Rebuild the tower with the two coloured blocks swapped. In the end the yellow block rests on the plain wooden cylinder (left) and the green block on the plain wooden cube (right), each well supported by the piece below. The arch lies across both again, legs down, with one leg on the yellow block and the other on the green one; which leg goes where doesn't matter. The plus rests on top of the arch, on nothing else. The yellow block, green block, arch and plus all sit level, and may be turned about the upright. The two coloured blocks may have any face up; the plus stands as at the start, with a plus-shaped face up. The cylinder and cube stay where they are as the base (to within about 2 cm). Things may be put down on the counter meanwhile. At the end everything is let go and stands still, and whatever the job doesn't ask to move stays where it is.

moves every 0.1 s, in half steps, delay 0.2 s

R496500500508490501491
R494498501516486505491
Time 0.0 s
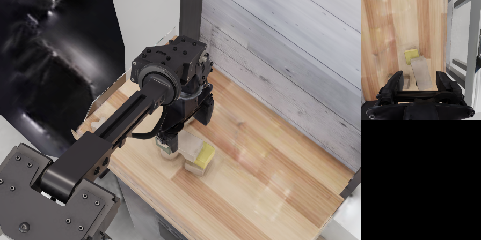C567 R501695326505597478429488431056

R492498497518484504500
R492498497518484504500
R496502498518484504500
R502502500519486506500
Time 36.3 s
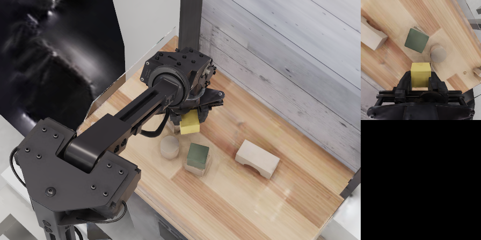C567 R500707338501600497401500485028

R483498488502480498490
R487498489502482500490
R489498491502486500490
R494496497504492498490
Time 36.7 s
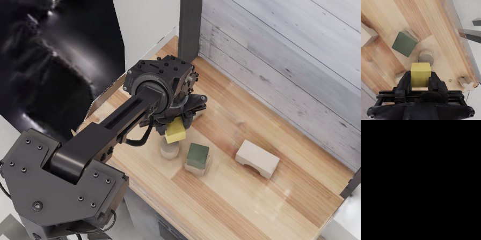C567 R495707335501600496404500471028

R493498495504486498490
R493502495502478500490
R495504492502478500490
R498500496502486500490
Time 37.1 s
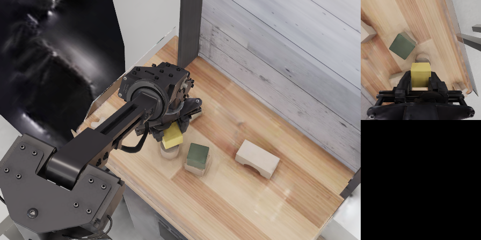C567 R494708333501600496408500461028

hold
R498496502
R498496502
R498496502
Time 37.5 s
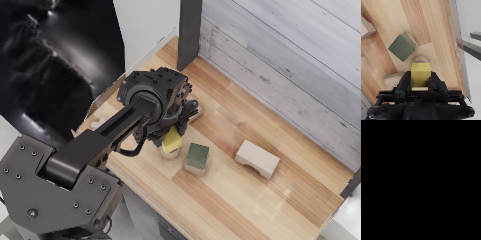C567 R494709331502600496411500454028

hold
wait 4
R500504500502502500490
R502512498502504502490
R500514498500504504490
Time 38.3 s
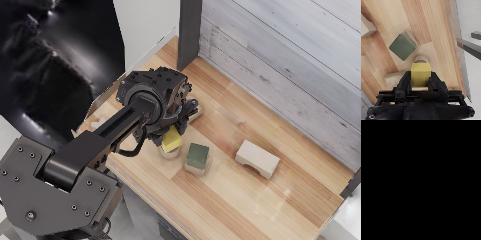C567 R494709332502600497411501454028

R502516496498504504490
R502514496
R500510496
R502506498
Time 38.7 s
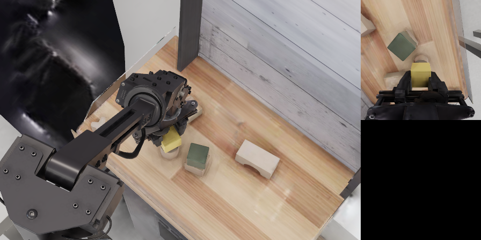C567 R493710332502600499412501453028

R502504498
R502504498
R502504498
hold
hold
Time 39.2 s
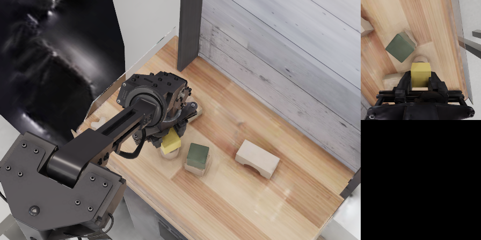C567 R493711332501600498411500454027

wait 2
R500500500500500500521
R500500500500500500521
R500500500500500500517
hold
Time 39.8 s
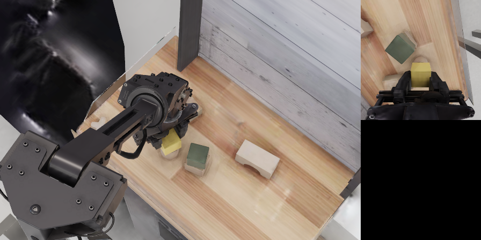C567 R493711332501600498411500454038

hold
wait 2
R502466504502500500500
R505434506
R532438501504490498500
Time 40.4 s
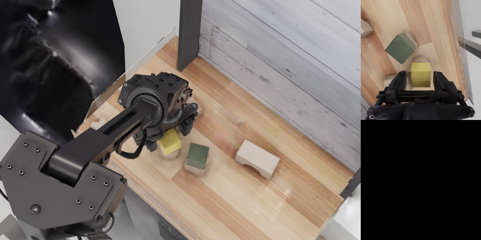C567 R493711331501600497411499454047

R562454496506480497500
R549476489500488500500
R553492487500490498500
R563502484498482496500
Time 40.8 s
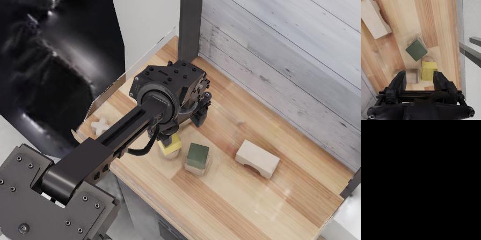C567 R500702330501600498416500446047

R561506482496486496500
R563510484498486498500
R567514486498482498500
R559516487498486498500
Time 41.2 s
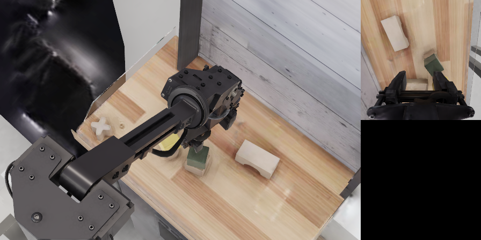C567 R510702328502600499423501436047

R549518487498488498500
R541518490498488498500
R539518490498490498500
R532514495500490498500
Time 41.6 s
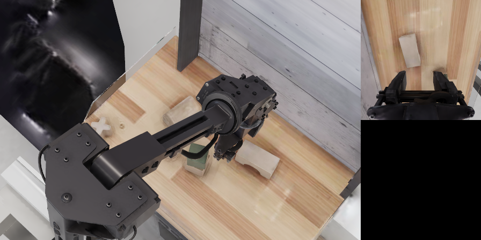C567 R520706326502600498431500427047

R526508496500492498500
R520508496500492498500
R514510501500490496500
R512512501500490496500
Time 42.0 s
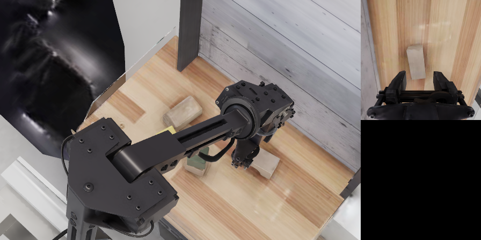C567 R526708324502600498437499423047

R512510499498490498500
R512510499498490498500
R510508499500492498500
R508502499
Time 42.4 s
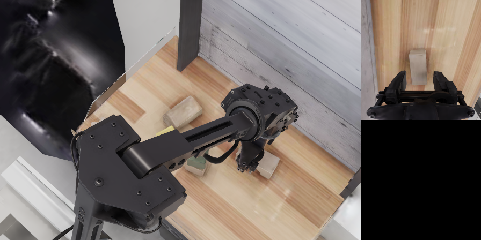C567 R527711324502600497442499419047

R506498501
R504498502
R504498502
R506496501
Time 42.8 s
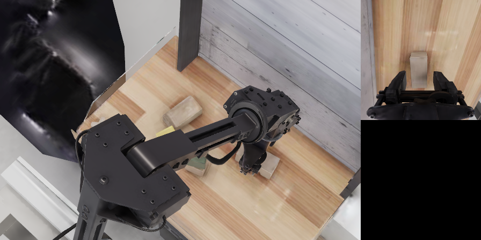C567 R528712324502600497444499417047

hold
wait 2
R498510502
R494518501498498500500
R492524499
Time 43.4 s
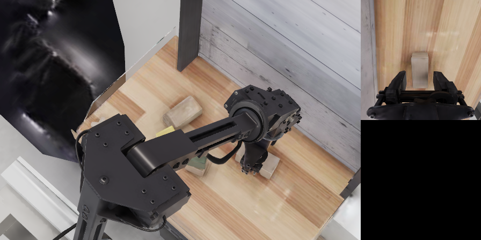C567 R529712324503600498444500417047

R490520501498496502500
R490514499
R492514499
R494516499
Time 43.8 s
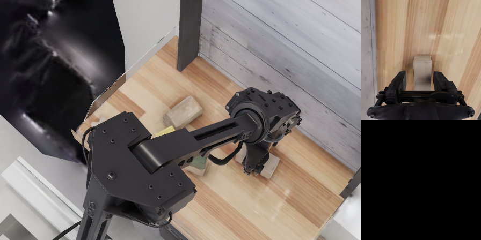C567 R529714324504600498444501417047

R494520497
R492520499
R492512499
R492506499
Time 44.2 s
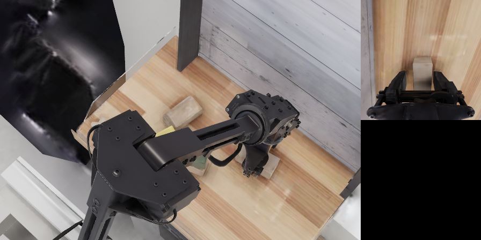C567 R530717324505600498445501417047

R492504499
R492504499
R492504499
R494504499
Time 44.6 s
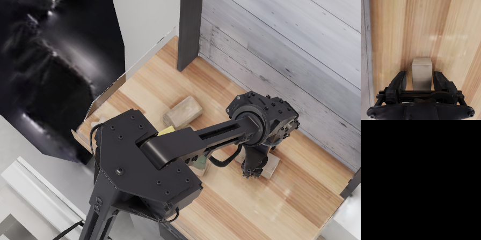C567 R529718324504600498445501417047

R494502501
R496502500
hold
hold
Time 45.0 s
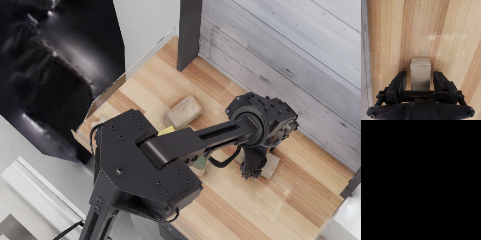C567 R529718324504600498445500417047

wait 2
R500500500500500500460
R500500502500500500460
R500500500500500500468
R500500500500500500472
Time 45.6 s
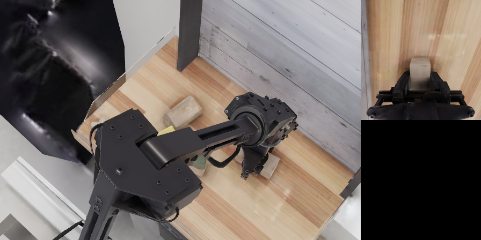C567 R529718324504600497445500417031

R500500500500500500472
R500500502500500500472
R502458502
R502416504500498498490
R472412505502500496490
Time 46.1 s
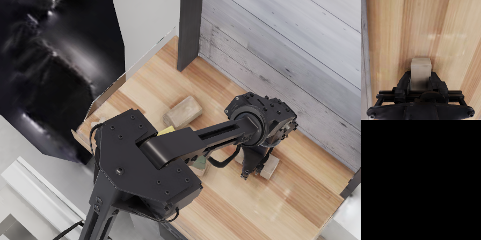C567 R528718324502600497445498417028

R446422505504502496490
R428444507
R428460507
R442470505
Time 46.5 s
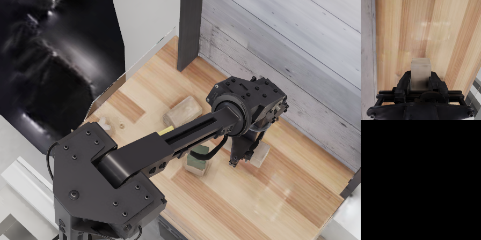C567 R522704324503600497445499416028

R448480505500496498490
R452486502
R458488502
R468488501
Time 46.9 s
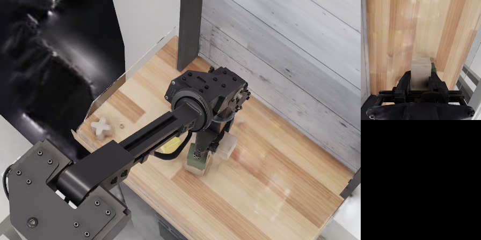C567 R510700325504600497446500416028

R474490500
R480498500
R486504499
R490508499
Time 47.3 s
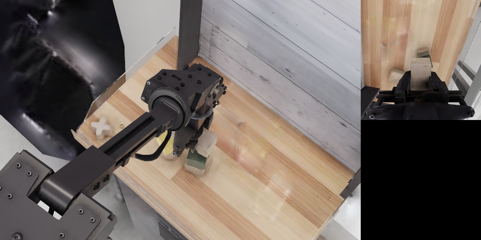C567 R504699326504600497447500415028

R492506503502500500490
R492508501
R490508501
R494504501
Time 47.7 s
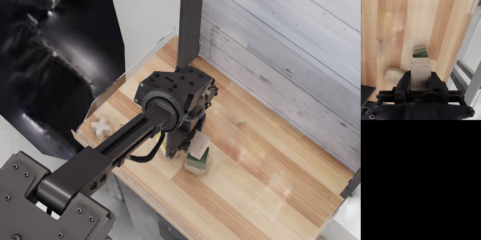C567 R502701326503600497448499415028

hold
hold
hold
hold
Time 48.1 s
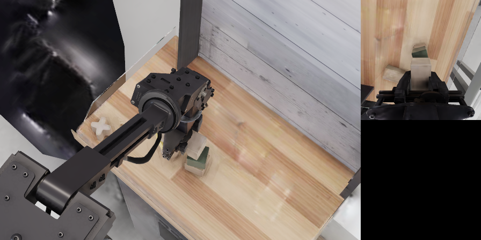C567 R501702326504600497448499415028

R500504500
R500510502
R500514500
R498510498
R498504498
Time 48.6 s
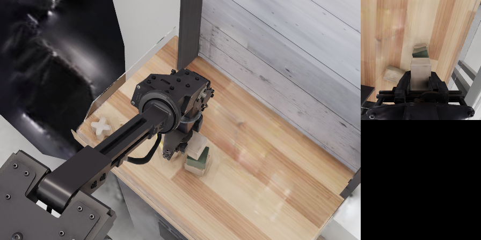C567 R501703326504600498448500415028

hold
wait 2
R500502500500500500514
R500502500500498500510
R500500500500500500507
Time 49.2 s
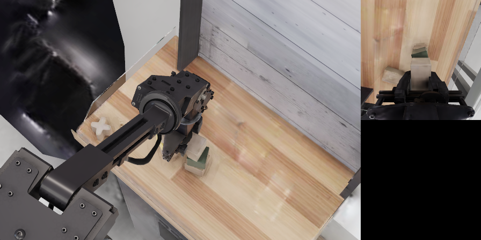C567 R501704326504600497447500415029

hold
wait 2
R500480502
R502458504502500498500
R491456507502486498500
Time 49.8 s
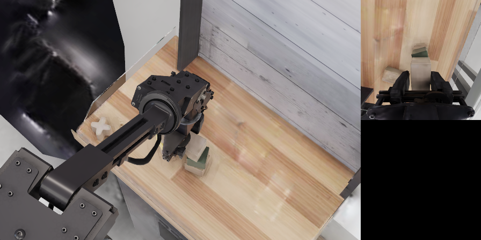C567 R501704326504600497447500415038

R483456514504472498500
R463476513500464500500
R453492514500466502500
R447504517500464500500
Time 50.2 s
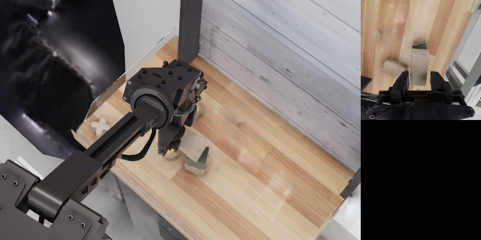C567 R498698327504600497457499410038

R450508523502464500500
R448512521500464500500
R452512521500464500500
R451518517500464502500
